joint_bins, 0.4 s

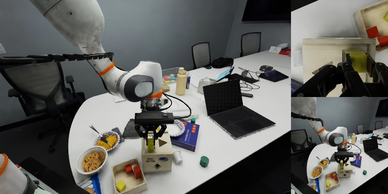R joints -10 14 -20 -139 -8 144 -51, 374 -253 181, -22 -6 -97, -42 91 4, 28. Camera 23 -415 646, 77 38 -51, 42 -91 -5

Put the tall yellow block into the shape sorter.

128 128 128 128 128 128 128 1
